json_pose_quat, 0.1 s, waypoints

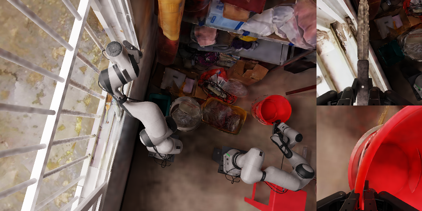R 394 -717 241, 34 11 -94, 90 24 35, 5. L 423 635 1057, 7 1 -100, -43 -90 -4, 21. Camera 138 382 2176, 9 3 -100, 22 -98 -1
{"right": {"position": [0.394, -0.717, 0.241], "rotation": [0.102, 0.597, 0.782, 0.147], "gripper": 0.005}, "left": {"position": [0.423, 0.635, 1.057], "rotation": [0.011, -0.975, 0.220, -0.036], "gripper": 0.021}}

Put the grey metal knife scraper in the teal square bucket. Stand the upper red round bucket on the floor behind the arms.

{"right": {"position": [0.398, -0.721, 0.246], "rotation": [0.109, 0.599, 0.780, 0.145], "gripper": 0.000}, "left": {"position": [0.424, 0.635, 1.057], "rotation": [0.009, -0.974, 0.225, -0.039], "gripper": 0.000}}
